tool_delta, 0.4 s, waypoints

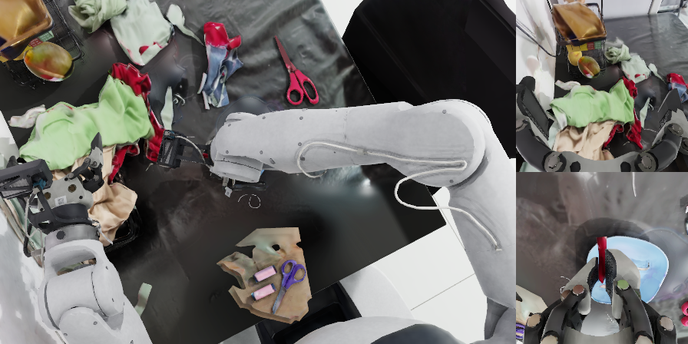R -87 1036 138, -26 96 6, 20 -1 98, 7. L -318 787 125, -29 26 92, 95 -1 30, 121. Camera 1107, 0 99 10, 100 0 0

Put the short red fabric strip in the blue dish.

R466510506492501531493
